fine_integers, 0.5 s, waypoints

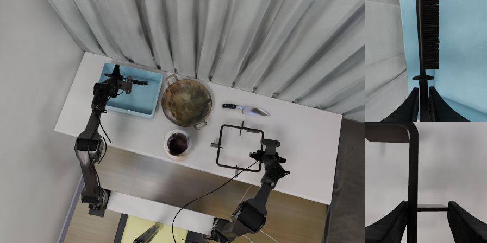R 387 -421 111, 45 3 -89, 7 -100 0, 46. L 576 344 160, 61 1 -79, -79 0 -61, 11. Camera 77 -96 1484, 26 7 -96, 24 -97 0
38746,-42063,11060,-30428,-1127,-7204,4610,57613,34426,16025,-18422,18432,-6182,1072

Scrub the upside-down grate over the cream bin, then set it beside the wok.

40144,-39508,22723,-29707,-2378,-8120,0,52018,35129,26381,-16081,15034,-8381,0
